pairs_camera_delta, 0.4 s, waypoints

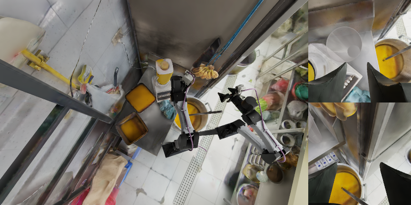R 506 -82 997, -40 -78 47, 91 -40 10, 83. L 202 -126 1006, 47 -49 73, 79 60 -11, 38. Camera 1156, -1 -26 -96

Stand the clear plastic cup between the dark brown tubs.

R: position x=+0 y=+0 z=+0 grip=+1 | L: position x=+4 y=-9 z=-6 rotation rx=+1.7 ry=+0.9 rz=+2.0 grip=-1
